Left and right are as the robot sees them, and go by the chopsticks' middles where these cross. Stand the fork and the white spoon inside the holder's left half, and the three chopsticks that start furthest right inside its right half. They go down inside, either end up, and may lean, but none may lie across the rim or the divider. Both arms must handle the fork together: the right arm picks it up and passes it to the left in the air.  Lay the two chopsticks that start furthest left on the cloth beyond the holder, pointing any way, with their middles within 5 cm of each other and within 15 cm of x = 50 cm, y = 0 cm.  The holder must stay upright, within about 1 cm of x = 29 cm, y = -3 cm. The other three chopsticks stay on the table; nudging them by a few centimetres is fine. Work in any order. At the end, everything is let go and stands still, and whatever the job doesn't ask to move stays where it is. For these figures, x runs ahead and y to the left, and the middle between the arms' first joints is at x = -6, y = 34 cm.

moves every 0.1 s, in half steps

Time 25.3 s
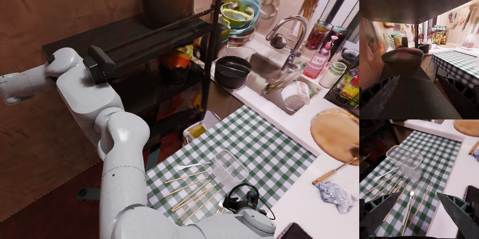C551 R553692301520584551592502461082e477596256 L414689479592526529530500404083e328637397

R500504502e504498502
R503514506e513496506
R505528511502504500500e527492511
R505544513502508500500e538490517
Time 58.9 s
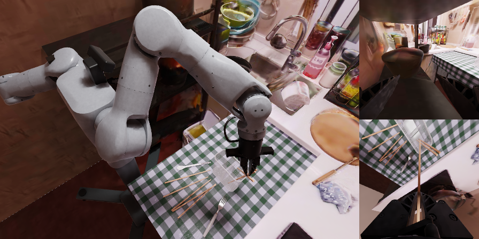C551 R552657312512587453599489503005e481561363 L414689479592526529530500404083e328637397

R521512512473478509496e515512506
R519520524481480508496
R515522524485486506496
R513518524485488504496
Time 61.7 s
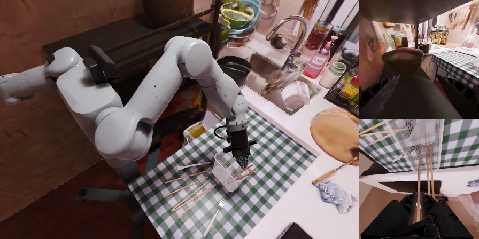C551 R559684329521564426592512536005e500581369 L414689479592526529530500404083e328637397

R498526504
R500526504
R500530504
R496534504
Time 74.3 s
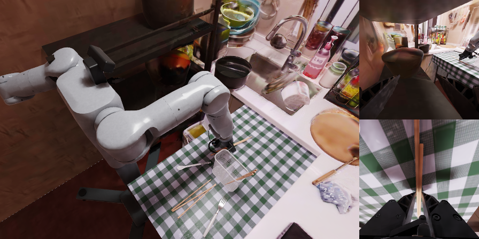C551 R565739387535592515460500591012e517608360 L414689479592526529530500404082e328637397

R496506502500500502509
R496502502500500502506
hold
hold
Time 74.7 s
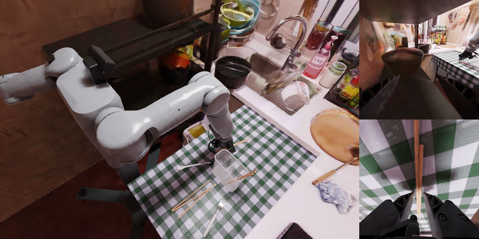C551 R565740387534593515460500591020e517607361 L414689479592526529530500404082e328637397

hold
R498480502
R500460502
R481436522
R461424540
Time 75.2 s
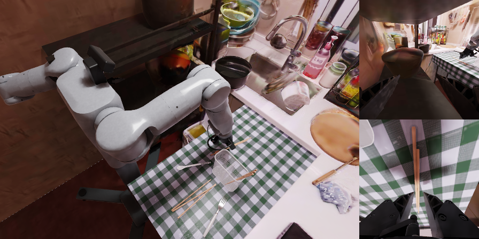C551 R561731389534593514460500592020e515600361 L414689479592526529530500404082e328637397

R434424553
R420430545
R408434530
R407432519
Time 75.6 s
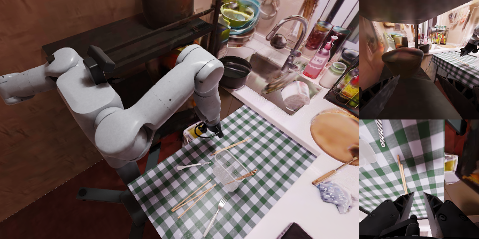C551 R545718397534593515460500592020e508586363 L414689479592526529530500404082e328637397

R445458510
R485484506
hold
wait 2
R487518476500504504500e506506497
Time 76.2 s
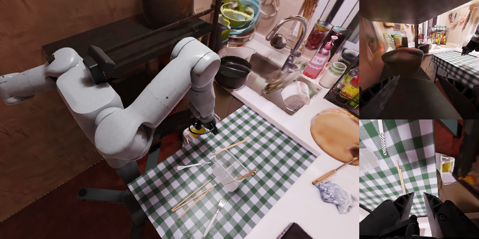C551 R540714397534593515460500592020e506582363 L414689479592526529530500404082e328637397

R446560423499512512500e525526489
R396600357493522523500e545550479
R358606318488530531500e552564472
R361580327489528527500e548562469
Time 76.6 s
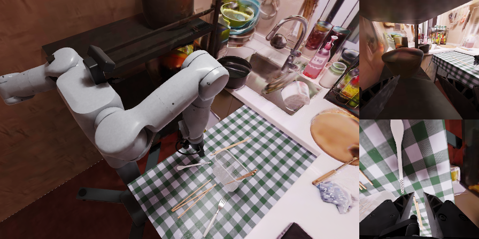C551 R520731371522597508475498597020e513590360 L414689479592526529530500404082e328637397

R399546380490518517500e531546477
R452520444495508507500e513522489
R487506488
hold
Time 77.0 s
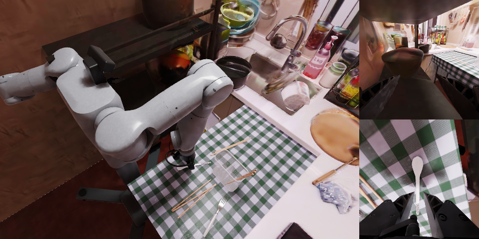C551 R511735360518598504480500598020e516595357 L414689479592526529530500404082e328637397

hold
hold
R500512496
R502520496
R502524496500498502500
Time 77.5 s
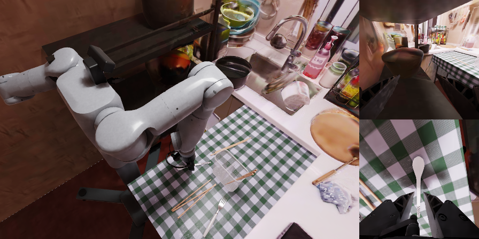C551 R511738360517598504480500598020e517598357 L414689479592526529530500404082e328637397

R502522498
R502516498
R500506498500500500480
R500502500500500500480
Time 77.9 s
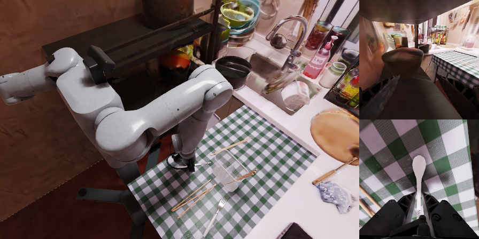C551 R511740359517598504480500598011e517600358 L414689479592526529530500404082e328637397

R500500500500500500490
R500500500500500500490
R502500500500500500490
R502486500
R500472500
R502458502
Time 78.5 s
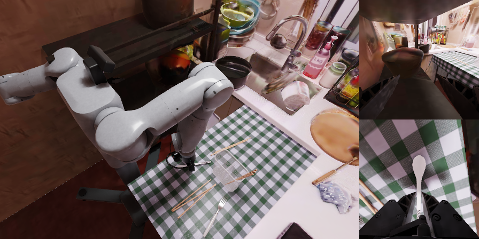C551 R511737359517599504480500598011e517597357 L414689479592526529530500404082e328637397

R504450500
R504468502
R504488502
hold
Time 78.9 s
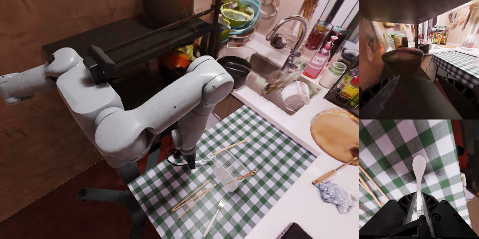C551 R511732359517598504480500598011e516591356 L414689479592526529530500404082e328638397

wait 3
L502502498e500502500
L513510495e502506504
L525518489498504500500e505514509
L541526481498508500500e509522513
L553534476498508500500e510528517
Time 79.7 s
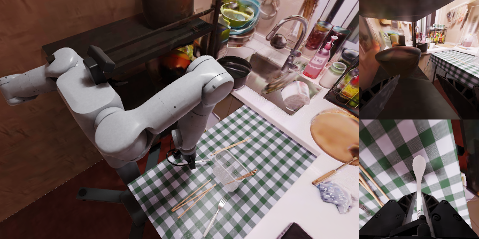C551 R511731359517598504480500598011e515591356 L420694477593527526527499404082e329641399

L566540469498510500500e514532520
L579542461498514500500e517538524
L590540454498516500500e521540529
L599540447500516500500e525542531
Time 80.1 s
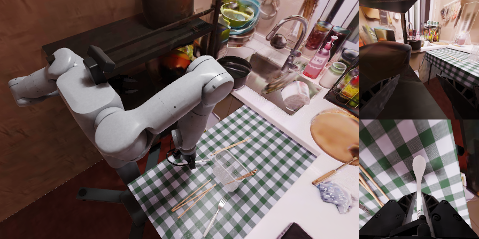C551 R511731359517598504480500598011e515591356 L436703468595528517518499402082e333648404

L606536440504520500500e528542535
L611532430506522501500e532542540
L613526425510524501500e535542542
L612520416514528500500e539540545
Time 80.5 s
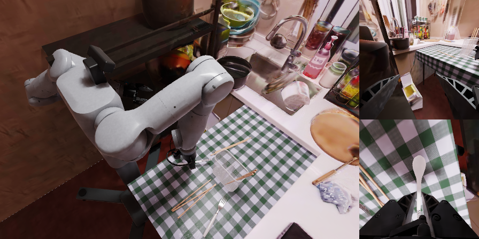C551 R511731359517598504480500598011e515591356 L458710454596529503502505400082e339656412

L611514412516528498500e543536549
L605510409520528498500e544532551
L596506404524530499500e546526552
L585500405527530497500e546522554
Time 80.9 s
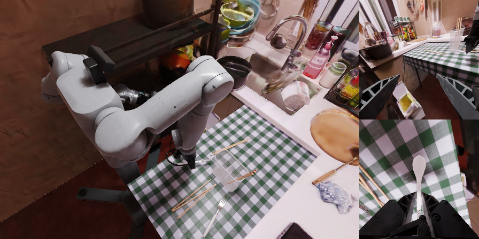C551 R511731359517598504480500598011e515591356 L478713435595529489482521404082e348663422

L575498406529530495500e548516554
L565496409533530496500e548512556
L555496412535530494500e548506554
L542494416535530490500e546500554
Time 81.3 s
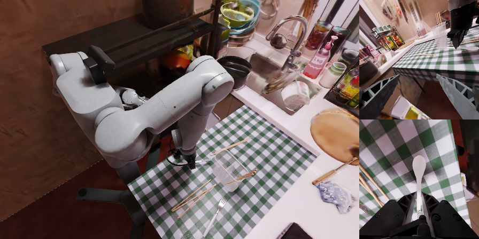C551 R511731359517598504480500598011e515591356 L490713417592530476464545418082e357665432

L529496423535530490500e544496551
L520498430537528490500e541490549
L511498437536526488500e539486547
L501498442534526486500e535484544
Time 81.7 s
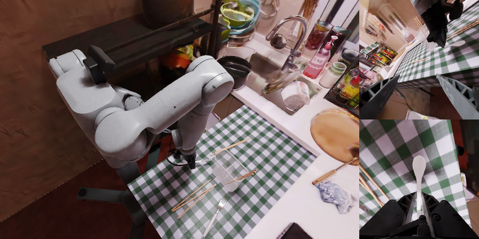C551 R511731359517598504480500598011e515591356 L493713403589530466455567441082e365663442

L494500449532524486500e532480540
L489502456530524487500e528480537
L484504462527522489500e526478533
L481504470525520489500e523478531
